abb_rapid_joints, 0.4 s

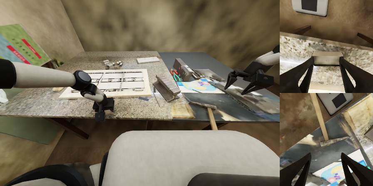R joints -98 71 -97 -62 8 -77 -76, 346 -420 195, -13 9 -99, 58 82 0, 64. L joints -97 66 -113 -104 -42 -39 -34, 331 261 30, 2 0 -100, -15 99 -1, 55. Torso joints 694. Base. Camera 63 59 468, 70 0 -72, -1 -100 0
T_ROB_R: MoveAbsJ [-98.1,71.2,-96.9,-61.6,7.9,-76.9,-75.9], vmax, fine, tool0;
T_ROB_R: g_MoveTo 64.2;
T_ROB_L: MoveAbsJ [-97.0,65.6,-112.7,-104.0,-41.8,-39.4,-33.5], vmax, fine, tool0;
T_ROB_L: g_MoveTo 55.0;
Set_torso [693.7];
Set_base [0.0,0.0,0.0];

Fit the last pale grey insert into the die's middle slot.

T_ROB_R: g_MoveTo 65.2;
T_ROB_L: MoveAbsJ [-97.8,65.8,-112.9,-104.0,-41.7,-40.1,-33.5], vmax, fine, tool0;
T_ROB_L: g_MoveTo 89.3;
Set_base [-0.2,-0.1,0.0];
